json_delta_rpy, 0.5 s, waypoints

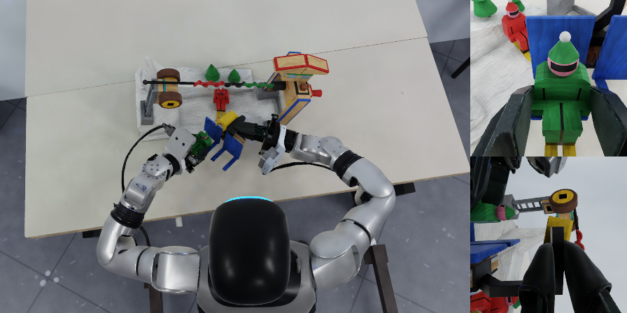R 310 16 164, 25 96 12, 21 -17 96, 8. L 304 106 94, 62 -60 -50, -69 -73 2, 42. Camera -32 36 1013, 31 -1 -95, -4 -100 0

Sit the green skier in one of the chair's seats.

{"right": {"position": {"x": 0.3, "y": 0.1, "z": 0.8}, "rotation": {"roll": 0.1, "pitch": -0.3, "yaw": 0.1}, "grip": 0.00}, "left": {"position": {"x": 9.5, "y": -9.2, "z": -6.4}, "rotation": {"roll": -0.1, "pitch": 0.3, "yaw": 0.0}, "grip": 0.34}}
